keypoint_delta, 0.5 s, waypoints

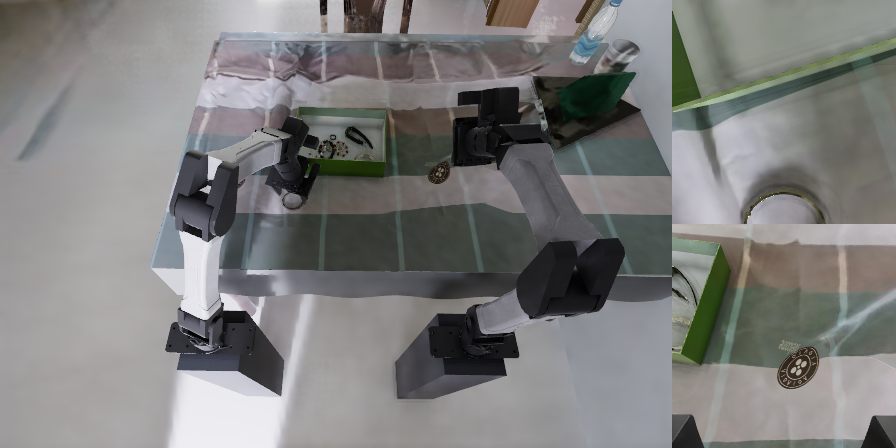R 291 676 551, -6 74 67, 100 0 8, 30. L -127 861 573, 10 96 25, 93 0 -36, 74. Camera 886, 0 87 49, 100 0 0

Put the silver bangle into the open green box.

R500500500495500500504500500 L500510501493503495501502492
